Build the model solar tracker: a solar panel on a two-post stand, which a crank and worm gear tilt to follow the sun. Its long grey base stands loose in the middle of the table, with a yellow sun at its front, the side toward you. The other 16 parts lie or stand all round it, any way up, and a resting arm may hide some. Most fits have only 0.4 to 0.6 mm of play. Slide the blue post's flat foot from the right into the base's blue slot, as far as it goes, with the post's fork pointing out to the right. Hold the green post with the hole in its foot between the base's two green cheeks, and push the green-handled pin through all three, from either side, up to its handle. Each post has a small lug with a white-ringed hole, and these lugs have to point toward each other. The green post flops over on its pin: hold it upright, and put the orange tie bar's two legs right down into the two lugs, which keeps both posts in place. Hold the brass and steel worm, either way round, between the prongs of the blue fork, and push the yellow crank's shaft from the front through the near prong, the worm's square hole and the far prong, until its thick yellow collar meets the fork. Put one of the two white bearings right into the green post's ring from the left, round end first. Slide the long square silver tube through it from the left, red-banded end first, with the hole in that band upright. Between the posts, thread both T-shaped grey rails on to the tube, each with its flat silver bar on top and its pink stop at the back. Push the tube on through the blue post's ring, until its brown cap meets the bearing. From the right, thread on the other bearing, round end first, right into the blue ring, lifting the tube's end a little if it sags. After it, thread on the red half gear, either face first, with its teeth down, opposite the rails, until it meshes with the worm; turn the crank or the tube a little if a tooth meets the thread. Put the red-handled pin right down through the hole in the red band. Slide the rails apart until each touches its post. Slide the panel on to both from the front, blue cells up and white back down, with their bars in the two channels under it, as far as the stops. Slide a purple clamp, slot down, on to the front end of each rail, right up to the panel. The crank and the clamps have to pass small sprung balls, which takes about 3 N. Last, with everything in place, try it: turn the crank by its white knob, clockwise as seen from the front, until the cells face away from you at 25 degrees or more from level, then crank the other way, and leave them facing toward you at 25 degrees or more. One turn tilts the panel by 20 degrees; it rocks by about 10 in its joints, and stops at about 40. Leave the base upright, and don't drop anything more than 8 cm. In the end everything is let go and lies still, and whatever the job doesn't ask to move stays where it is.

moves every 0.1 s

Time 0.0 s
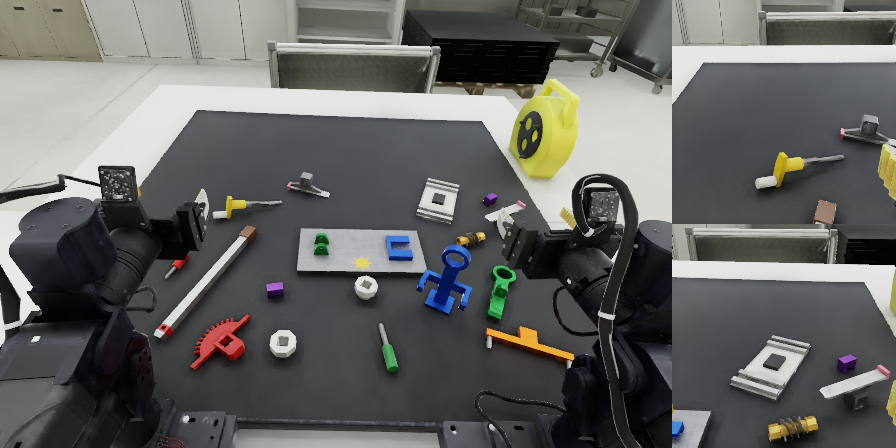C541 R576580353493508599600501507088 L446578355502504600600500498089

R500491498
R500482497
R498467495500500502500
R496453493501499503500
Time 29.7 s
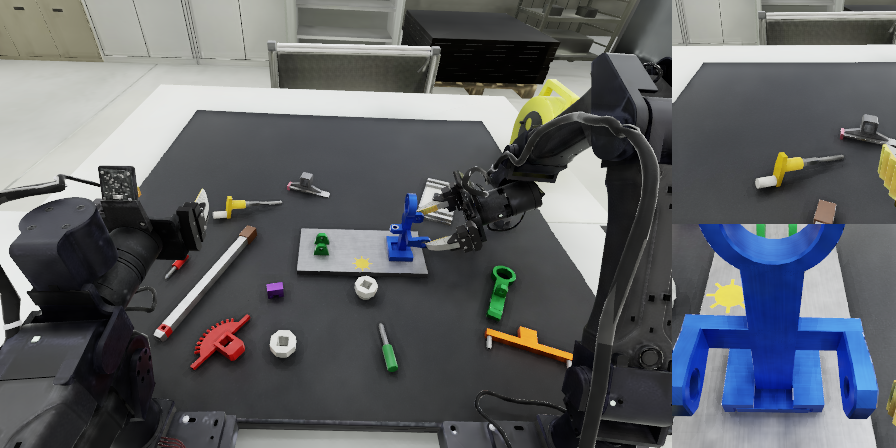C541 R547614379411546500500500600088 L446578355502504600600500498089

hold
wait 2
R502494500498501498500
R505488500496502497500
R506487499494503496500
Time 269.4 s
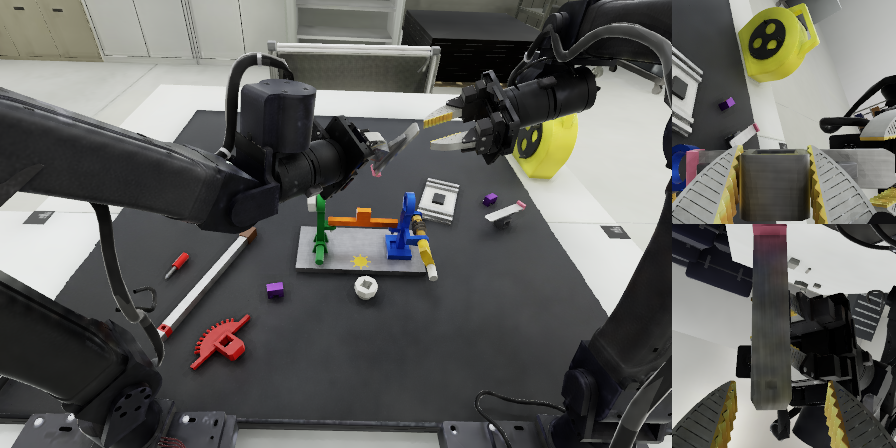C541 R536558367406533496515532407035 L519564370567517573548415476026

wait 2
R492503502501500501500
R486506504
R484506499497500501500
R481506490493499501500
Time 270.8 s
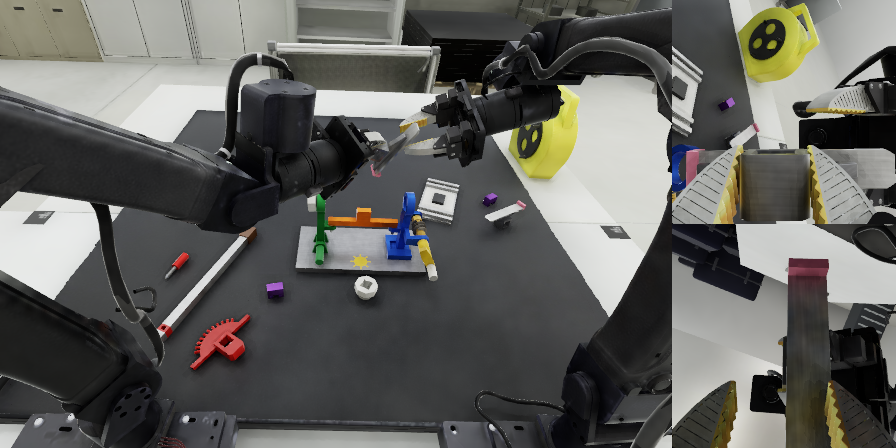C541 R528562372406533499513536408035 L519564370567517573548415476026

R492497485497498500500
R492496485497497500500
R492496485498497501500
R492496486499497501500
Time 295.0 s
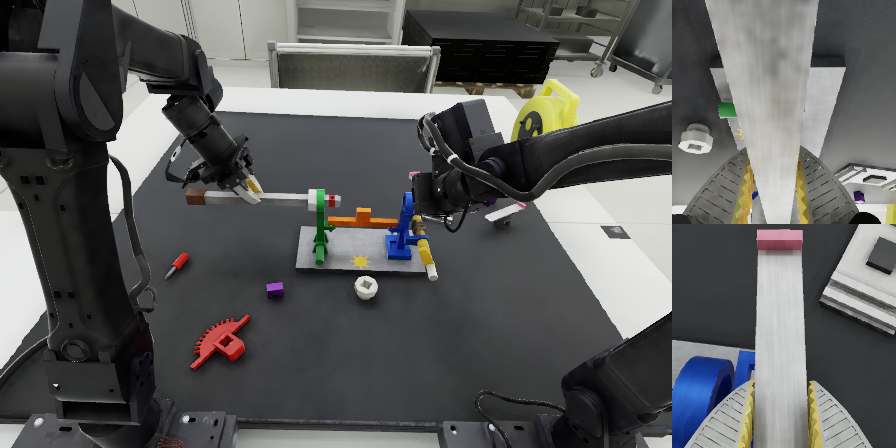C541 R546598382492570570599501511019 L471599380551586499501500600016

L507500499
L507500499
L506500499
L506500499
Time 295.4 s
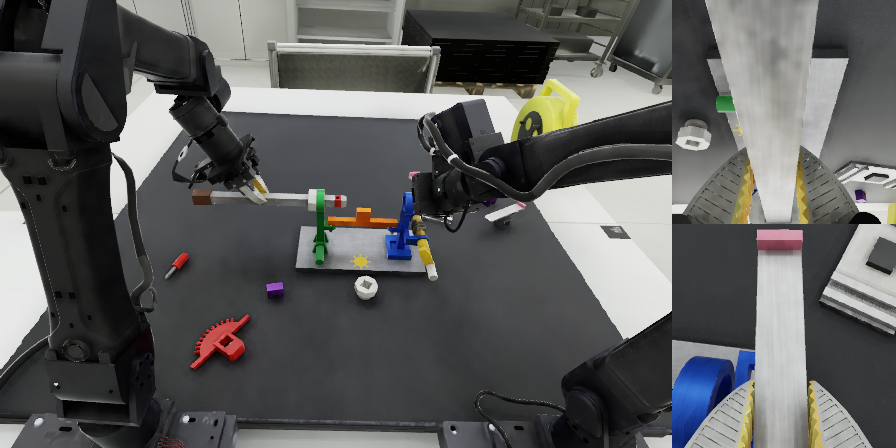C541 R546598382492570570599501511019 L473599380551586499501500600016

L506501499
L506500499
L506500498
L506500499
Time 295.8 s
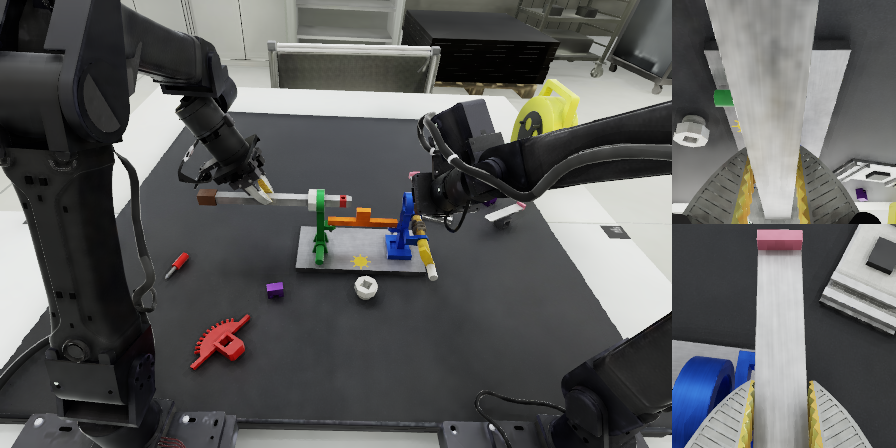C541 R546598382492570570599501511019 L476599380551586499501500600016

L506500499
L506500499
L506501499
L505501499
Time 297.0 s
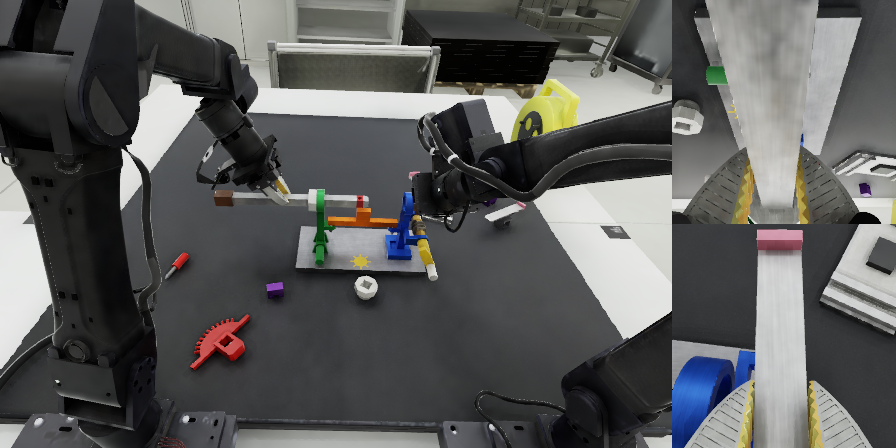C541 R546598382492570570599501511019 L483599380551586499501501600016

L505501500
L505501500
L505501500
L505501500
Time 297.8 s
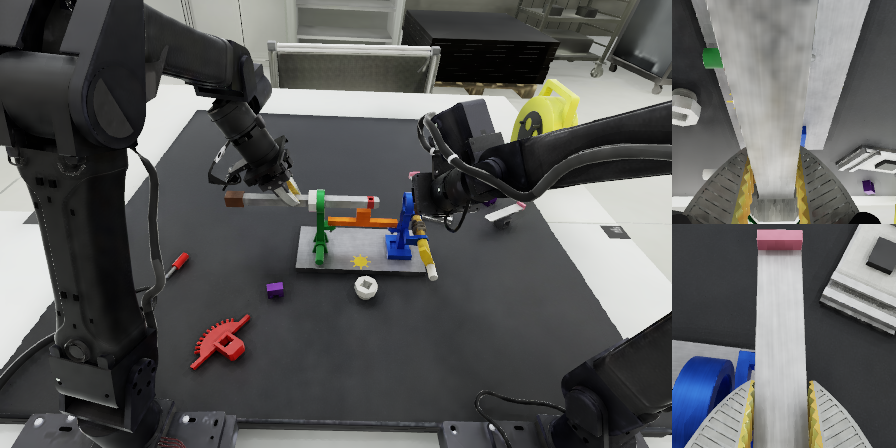C541 R546598382492570570599501511019 L488599380551586499501501600016

L499501502
L498501502
L498501502
L498501502
L498501502
L499501501
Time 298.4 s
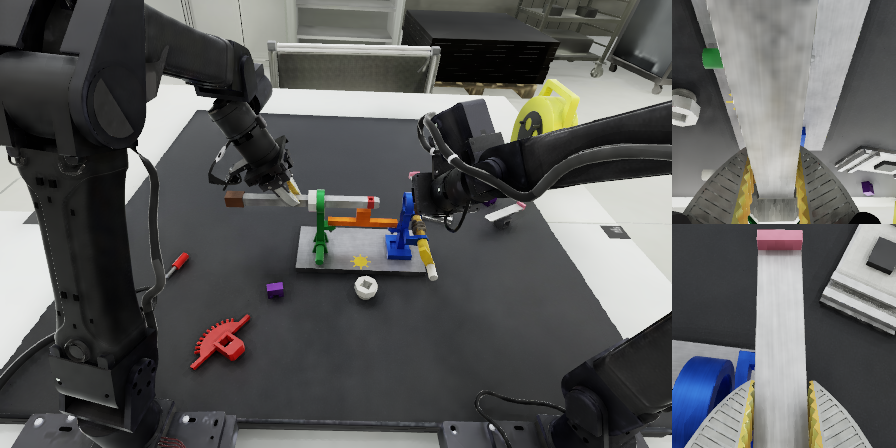C541 R546598382492570570599501511019 L488599380551586499501501600016

L499501502
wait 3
R500490501
R501480502
R499471502500501500490
R498465500
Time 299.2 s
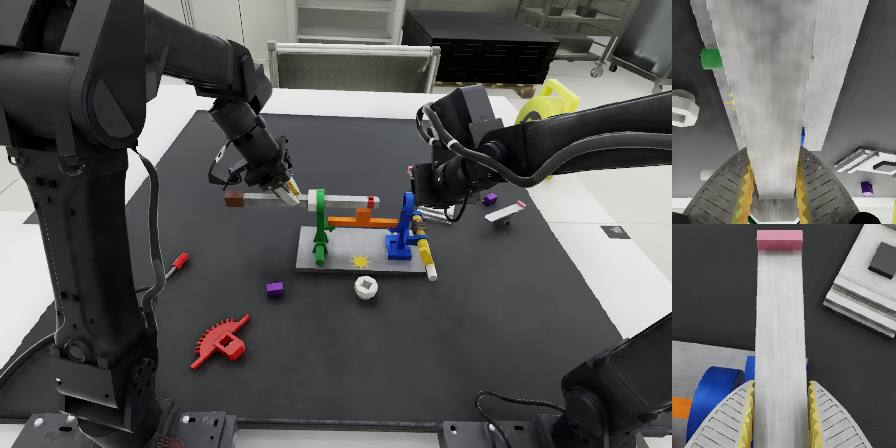C541 R544594383490572569599501513019 L488599380551586499501501600016

R496464497502504501490
R497468493501506499490
R492474488501510498490
R487476485501513497490
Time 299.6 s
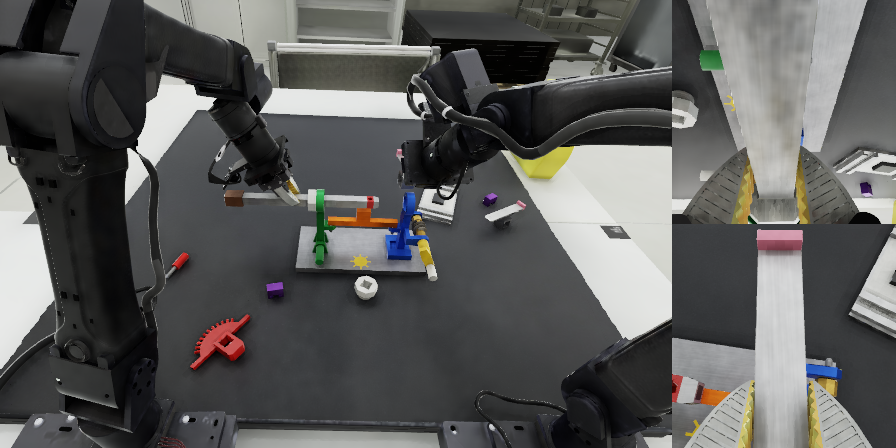C541 R536584379487573567599505515019 L488599380550586499501500600016

R486489485503515496490
R490501490505517496490
R503512495503516494490
R511518498503515494490
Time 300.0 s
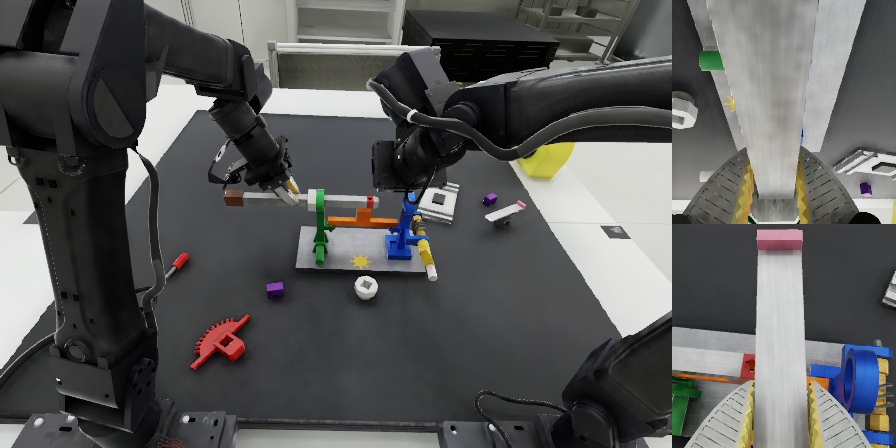C541 R527583375489572568599506509019 L488599380550587499501500600016

R514518500504513494490
R514521498503511493490
R518527495500510491490
R520527495500509491490
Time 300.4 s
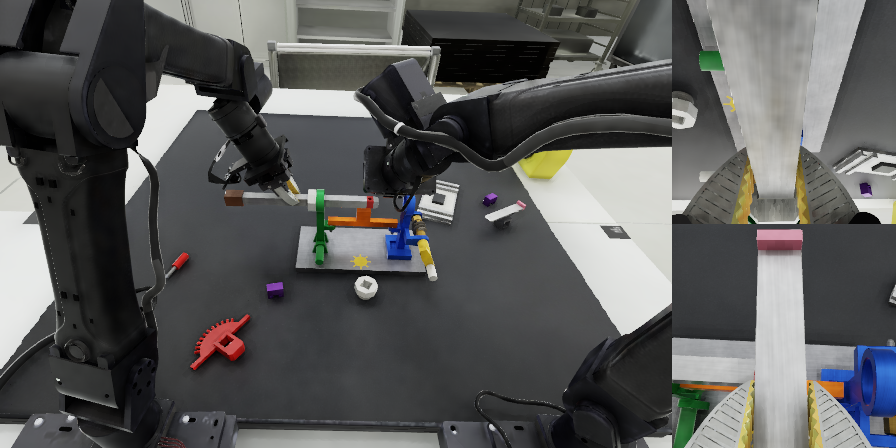C541 R524585375490570571600508506019 L488599380550587499501500600016

R521524496500508492490
R521523495500507491490
R521524495500507491490
R520524495500507491490
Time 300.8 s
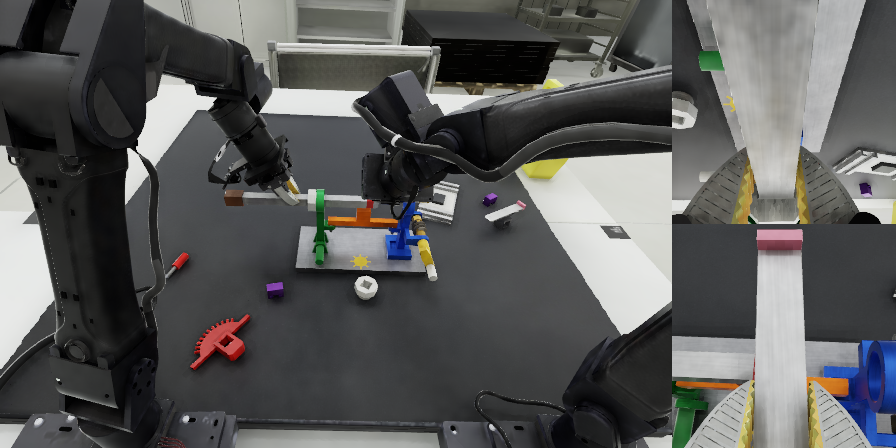C541 R524587375491570571600508505019 L488599380550587499501500600016

R520524495500507491490
R521522495500507491490
R522520495499507490490
R522520495499507490490
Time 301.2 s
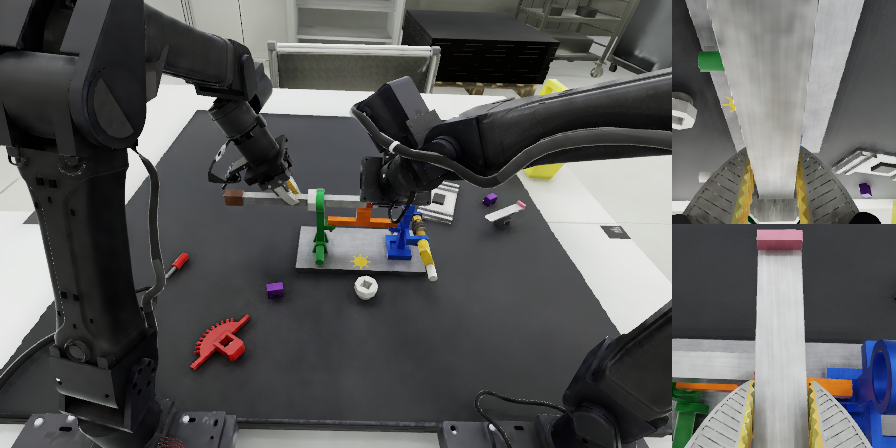C541 R524589375491569572600509504019 L488599380550587500501500600016

R522520495499506490490
R522520494498506490490
R522520494498506490490
R521519494498506491490
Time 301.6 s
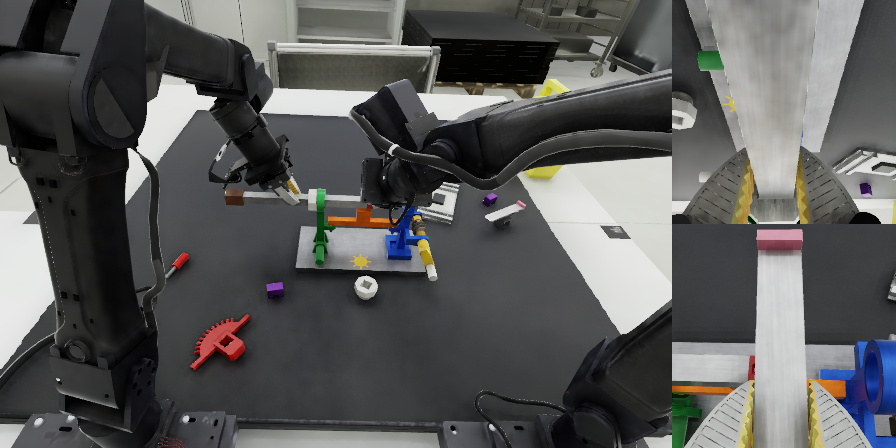C541 R525589376494568573600507502019 L488599380550587500501500600016

R518518495498504492490
R516517494497503493490
R515517494497503493490
R515517494497503493490
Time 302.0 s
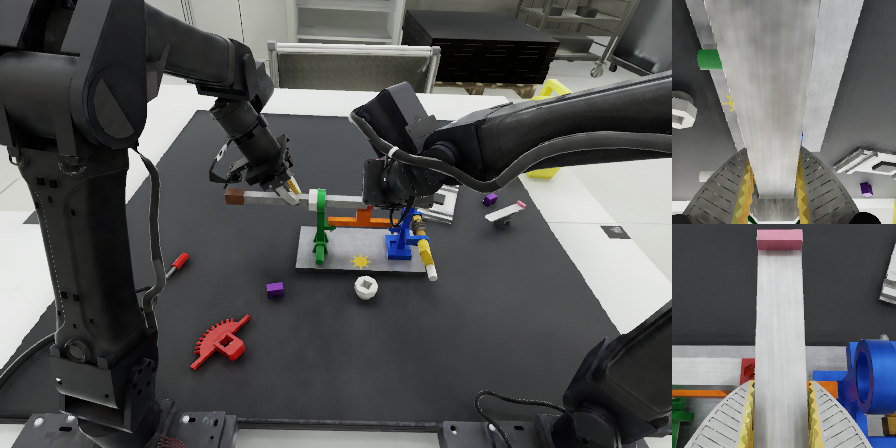C541 R526589376496567574600506501019 L488599380550587500501500600016

R513516494496502494490 L500501498
R512516494496502494490
R511515495496501495490 L500501498
R511515495497501495490 L500501498
R511515495496501495490
R511516494496501495490
R511515494496501495490
R511515494496501495490 L500501499
R511515494496501495490 L500501499
R511515495496501495490 L499501499
R511515495496501495490 L499501499
R510515495496501495490 L499501499
R510515495496501495490
R510515495496501495490
R510515495496501495490
R511510495496501495490
R511504495497501495490
R512501495497501495490
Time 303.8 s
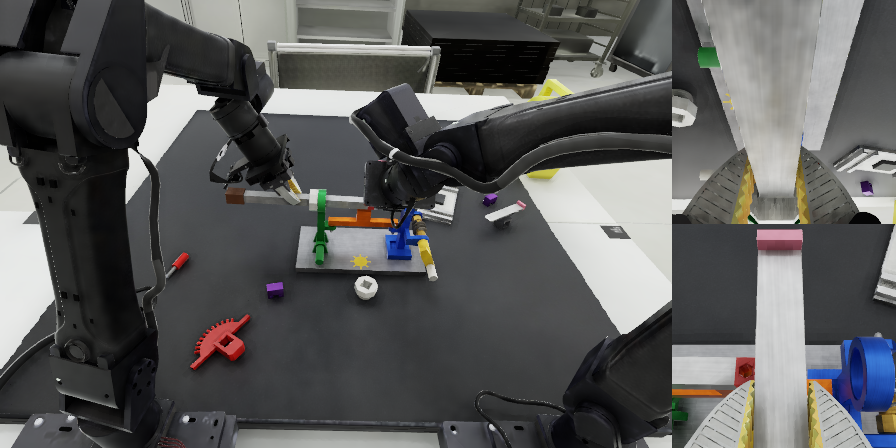C541 R526589375497567574600505500019 L488599380550586499501500600016

R513498496497501496490
R510498498498501497490
R505495501
R505492504
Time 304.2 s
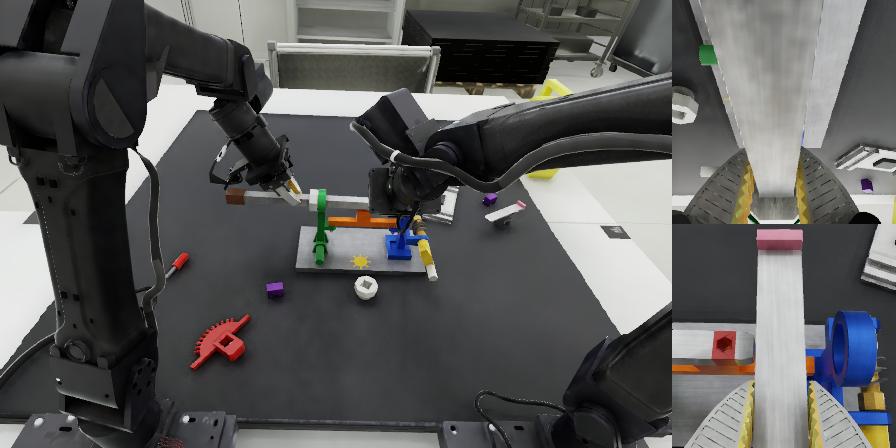C541 R529592373500571570600500500019 L489599380551586499501501600016

R505492504
R505492504
R505492504
R505492504
R505492504
R504492503
R502493502
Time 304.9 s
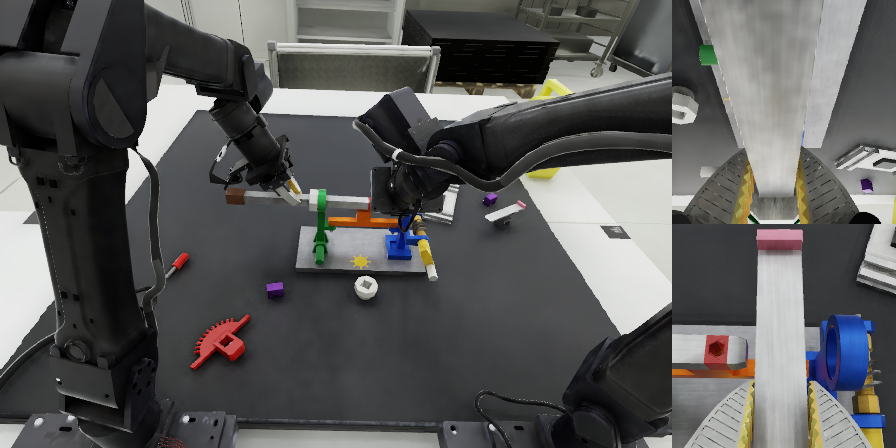C541 R530591373500571571600500500019 L489599380551586499501501600016

R501493502
R501495501
R501497501
R501497501
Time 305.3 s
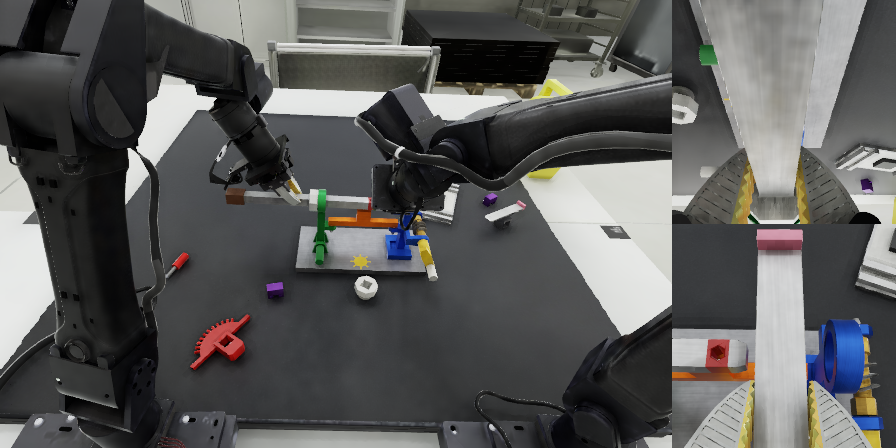C541 R530590373500570571600500500019 L489599380551586499501501600016

R500498501
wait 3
R499502501
R498505501500501501490 L499500502501500499490
R498506501
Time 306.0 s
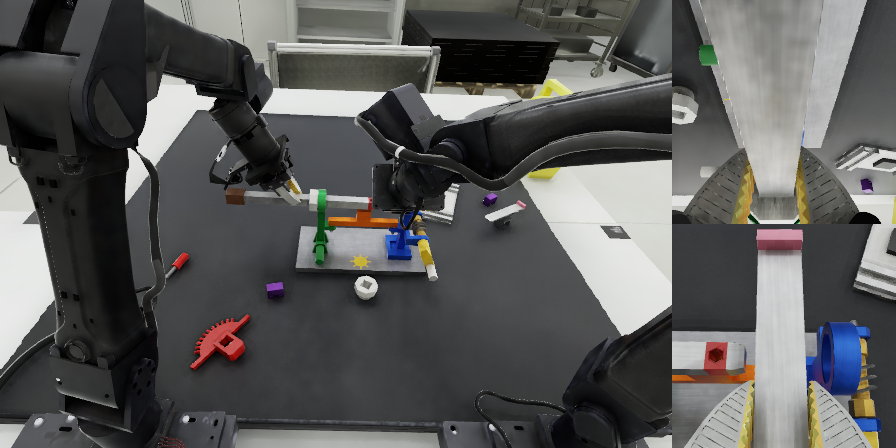C541 R530590374500570572600500499019 L489599380551586499501501600016

R497509501
R497512500500501501490
R497515499 L500500501500500498490
R496518498
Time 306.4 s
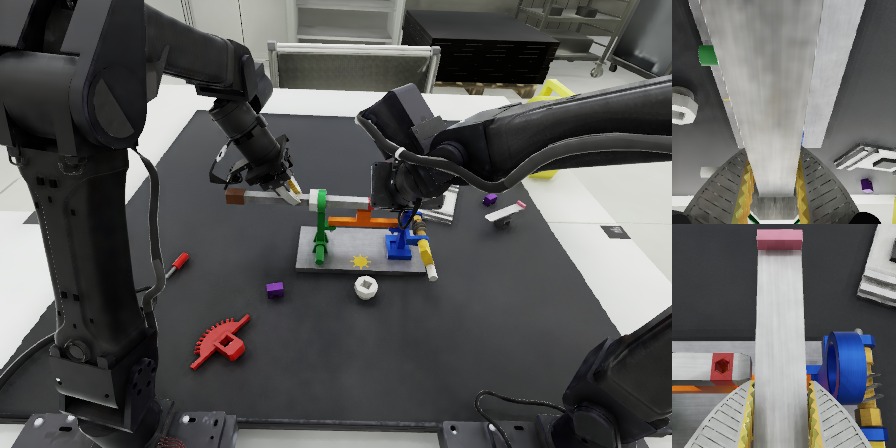C541 R529590375500568574600502499019 L488599380551586499501500600016

R497517497
R498515497
R498513497
R498513497
R498513497
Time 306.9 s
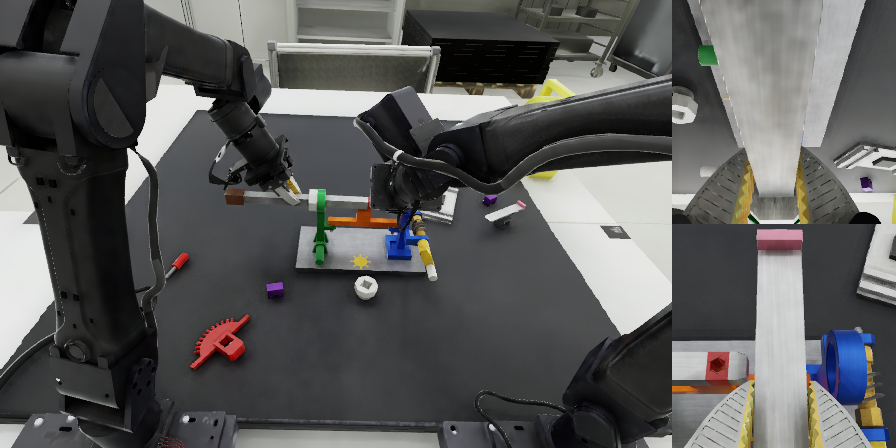C541 R530591375500568573600502498019 L488599380552585499501500600016

R498513497
R498511497
R497506498
R497502498
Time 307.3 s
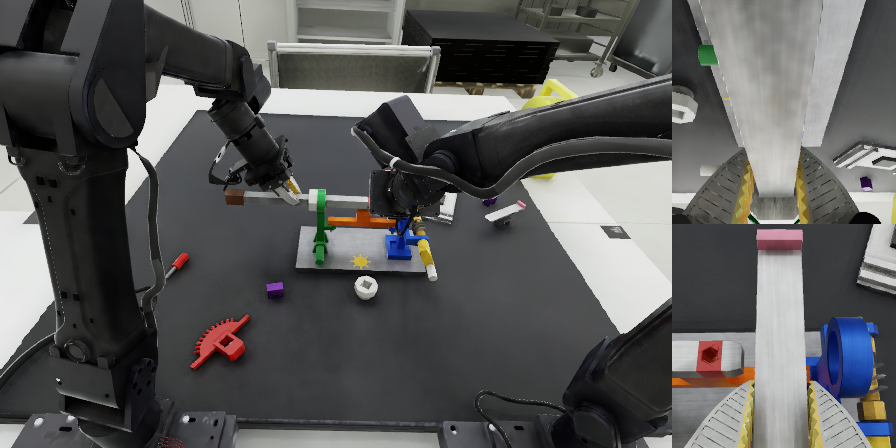C541 R530593374501569572600501497019 L488599380552585499501500600016

R498501499
hold
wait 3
R500501501500500501490
R500502501
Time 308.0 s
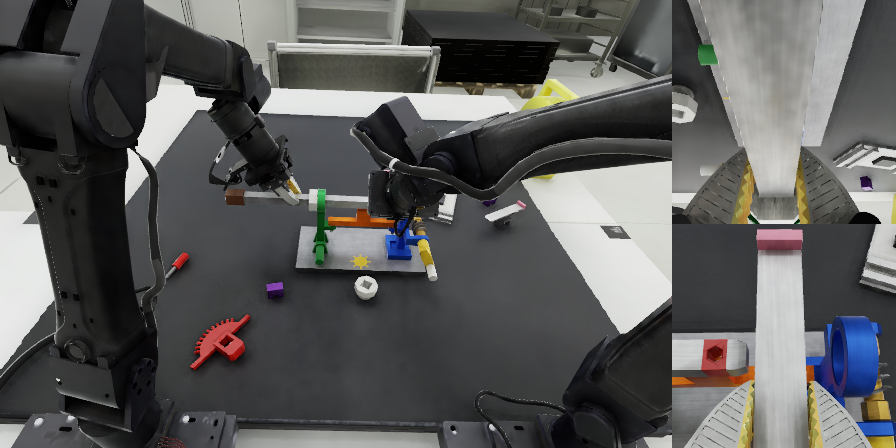C541 R529594374501569572600502497019 L488599380552585499501501600016

R500503500499499501490
R499502499
R497501499
R495501500
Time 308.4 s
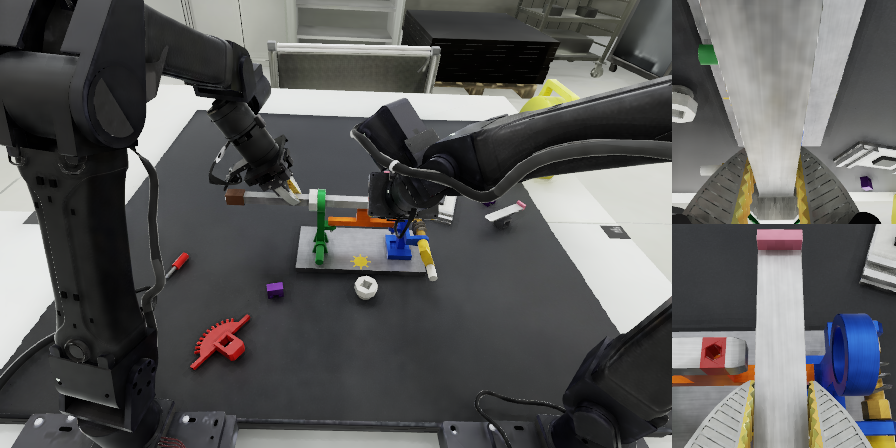C541 R529594374501569572600502497019 L488599380552585499501501600016

R494500500
R493499500
R492497501
R492495502
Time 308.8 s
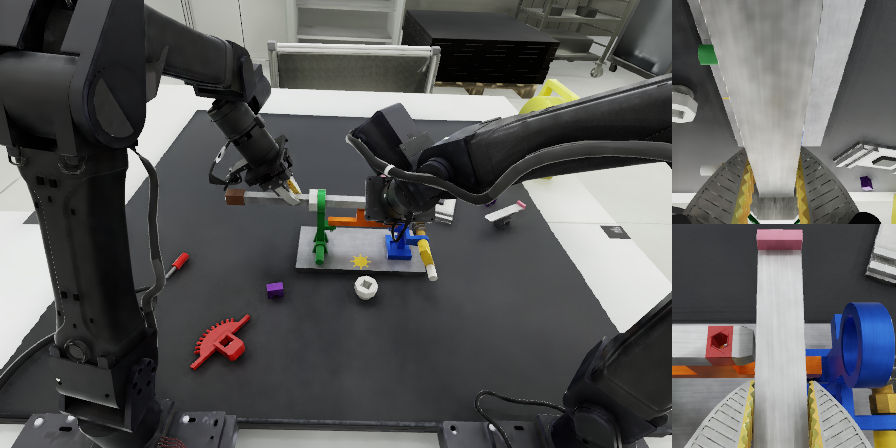C541 R528596374501570571600501498019 L488599380552585499501501600016

R492494503
R494492504
R494490504
R494489504502500503490
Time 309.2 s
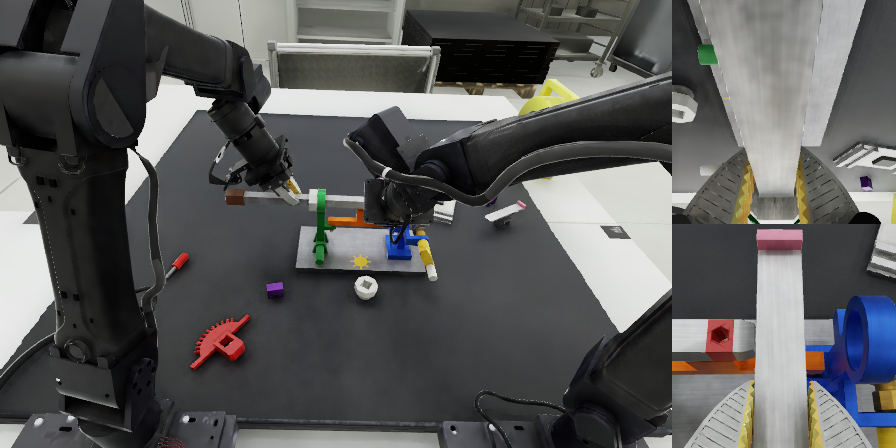C541 R528597373501571571600501498020 L488599380552585499501501600016

R494489504502500503490
R494490504
R494490504
R495491503
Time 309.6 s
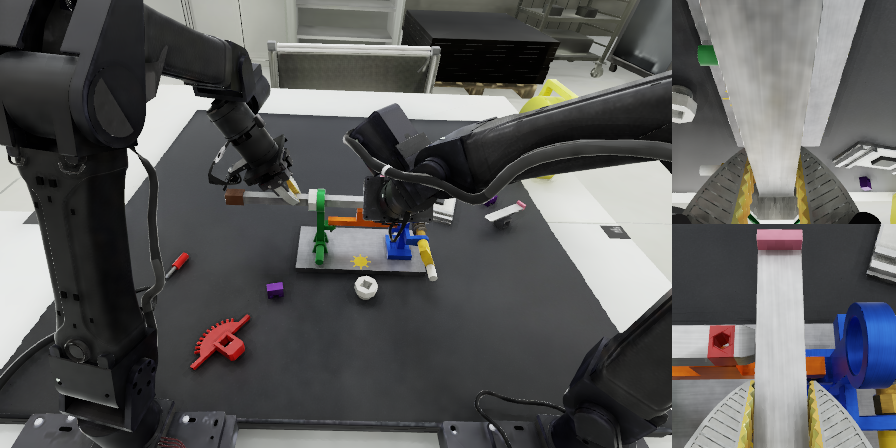C541 R528596374501570572600501497020 L488599380552585499501501600016

R495493502
R495495501
R495496501
R496497500
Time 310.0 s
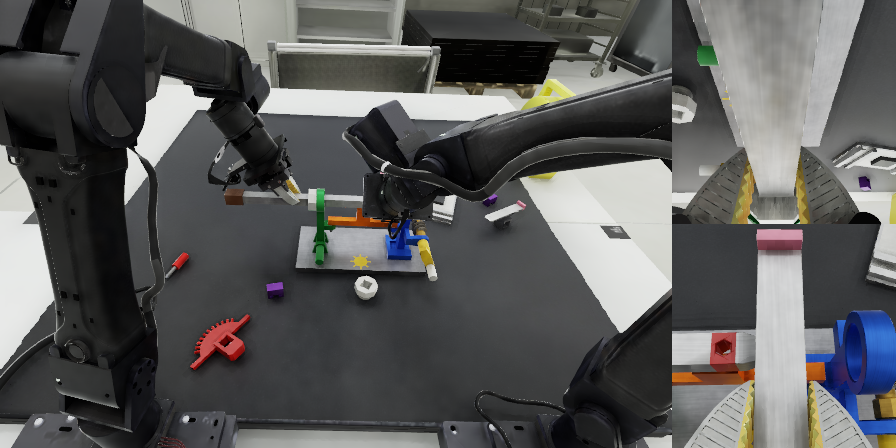C541 R527595374501569572600501497020 L488599380552585499501501600016

R496498500
hold
R502501499
R502501499
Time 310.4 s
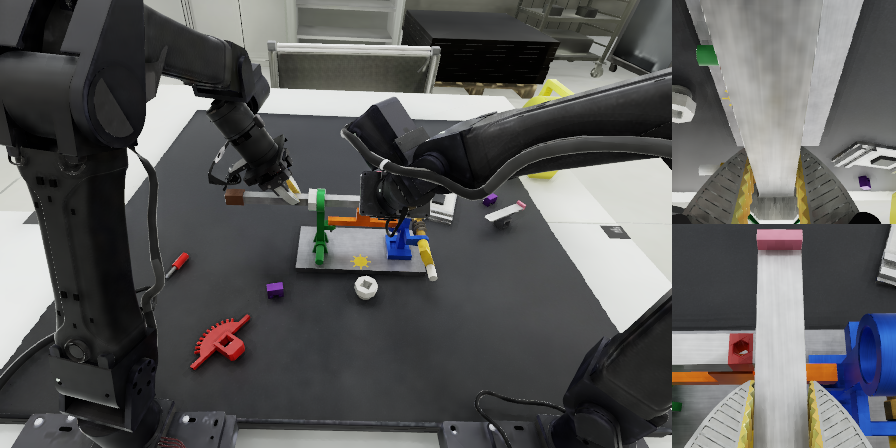C541 R526594374499569572600503498020 L488599381553585499501500600016

R503501500
R503501500
R503501499
R503501499
R503501499
R502501499
R502501499
R502501499
R502501499
R502501499
R499501500
R496501500
R496501500
R494500500
R491500501500500498490
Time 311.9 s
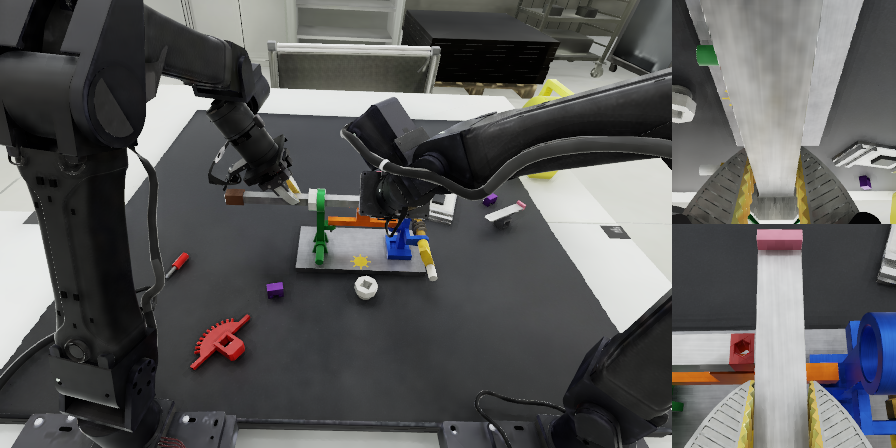C541 R526594374499569572600504498020 L488599381553585499501500600016

R489500501
R487500502
R488500502
R488500502
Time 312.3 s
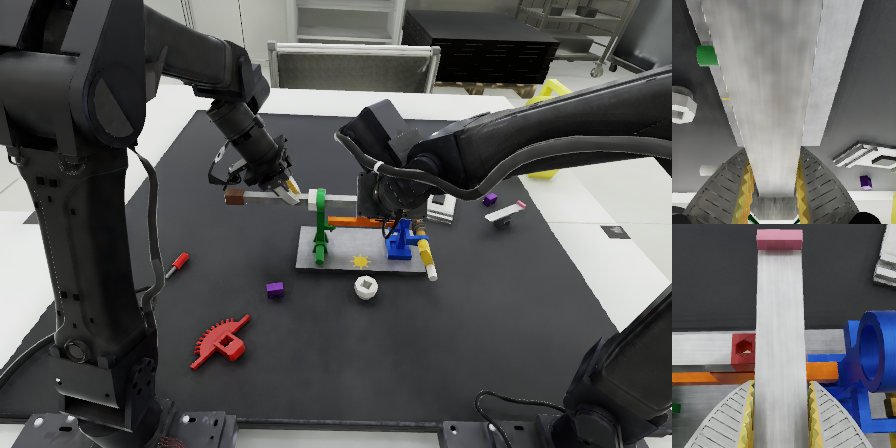C541 R525594374501569573600502497020 L488599381553585499501500600016

R488500502
R489500502
R489500502
R489500502
R489500501
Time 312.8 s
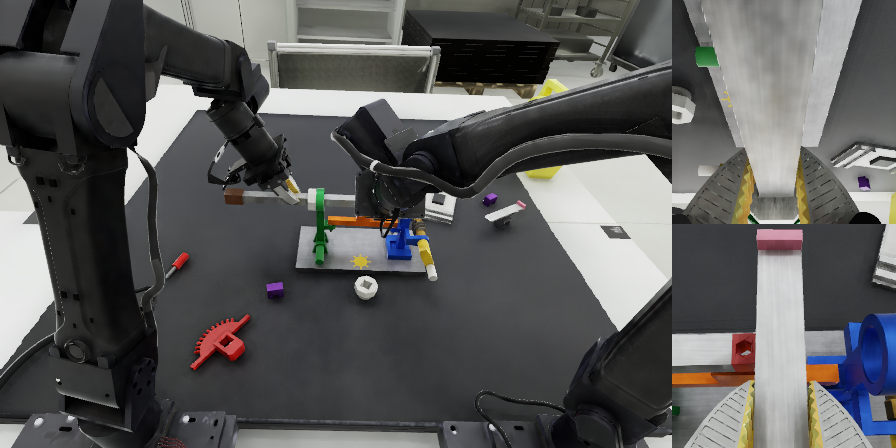C541 R525594375503569572600500496020 L488599381552585500501500600016

R491500500
R492500500499498502490
R493500499499497502490
R493500499499497502490
R497500499499499501514 L501501498
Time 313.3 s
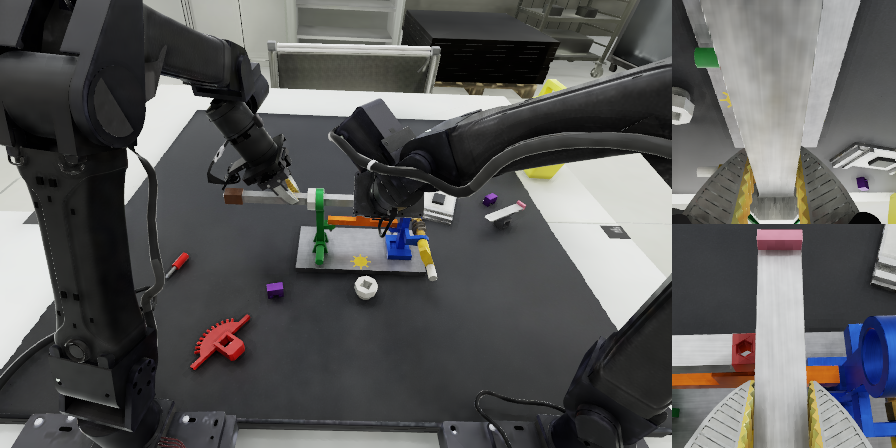C541 R524594375503569573600500496020 L488599381552585500500500600016

R501501500500500499508
R503501503500500500506
R511505507
R511505510500502499500
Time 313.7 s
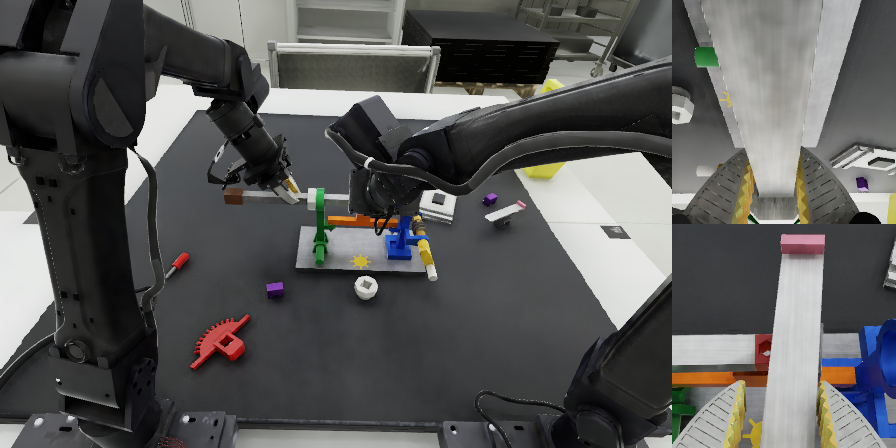C541 R522593375500569573600502498028 L488599381552585500500500600016

R512505512500502500500
R511506512
R510505512499500500500
R510506512
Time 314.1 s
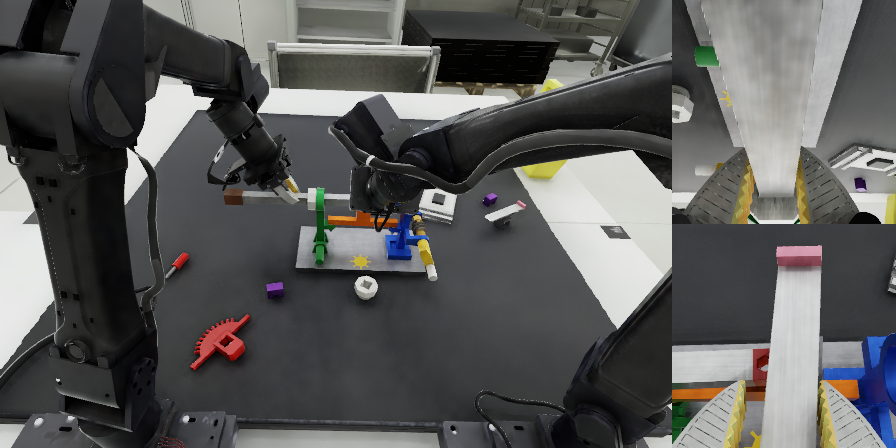C541 R522594377499568573600504497028 L488599381552585500499501600016

R510505513499499500500
R510505513499500501500
R510505513
R509505512499499500500
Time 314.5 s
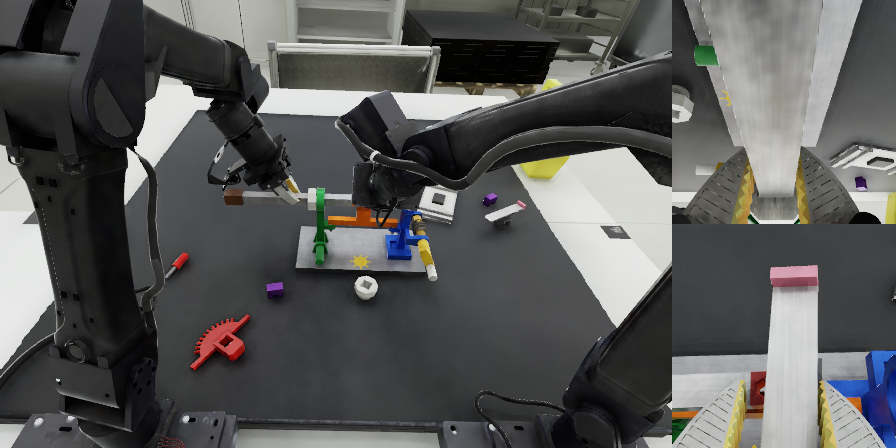C541 R523594380497568573600506498028 L488599381553585500499501600016

R509505512
R509505509
R509505506
R509505505
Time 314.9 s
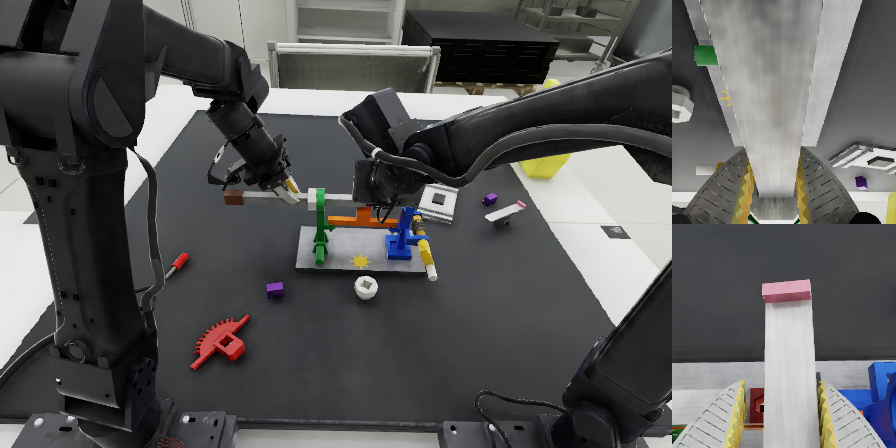C541 R523594382496568573600507499028 L488599381553585500500501600016

R509505505
R508505503
R508505501
R509504501
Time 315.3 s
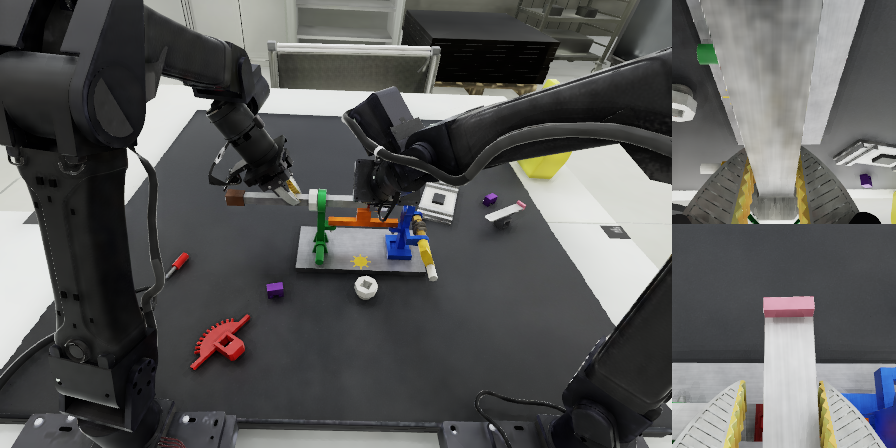C541 R523594383494569573600508501028 L488599380553585499501500600016

R508503501
R507503500
R505502499
R505502499
R505502499
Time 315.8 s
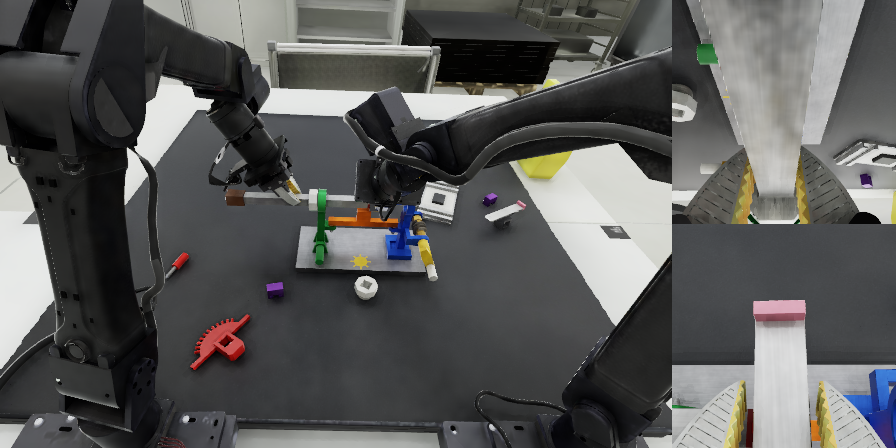C541 R523595383495569573600508500028 L488599380553585499501500600016

R504502499
R504502498
R503502498
R502502498
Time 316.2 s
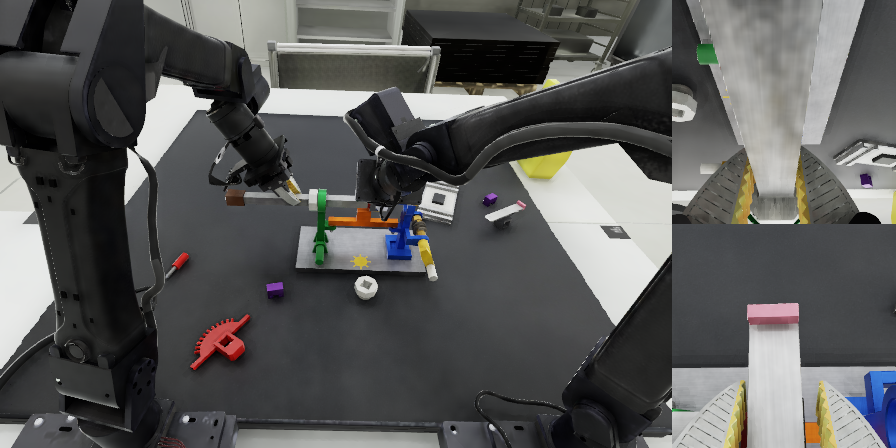C541 R524594384496568573600507499028 L488599380553585499501500600016

R502503498
R501502498
R501501499
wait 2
R498500497 L500500501500500499490
R495500496 L500500500
R494500495
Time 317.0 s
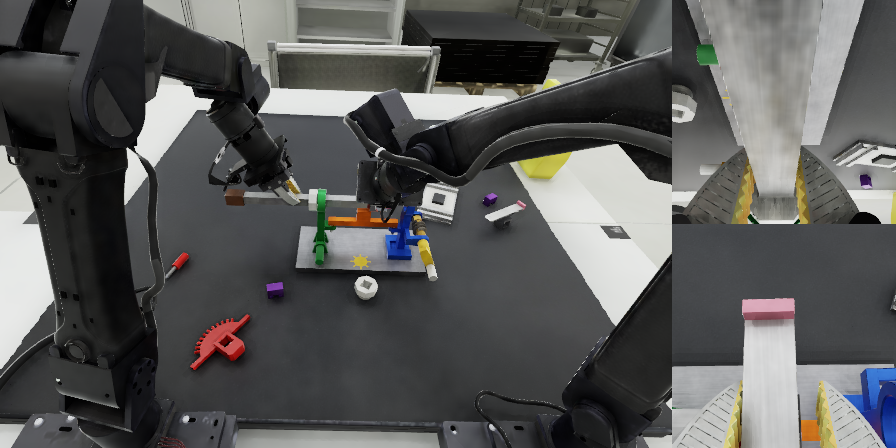C541 R525595383497568573600506499028 L488599380553585499501500600016

R492499497
R489499497
R487499497
R484499498
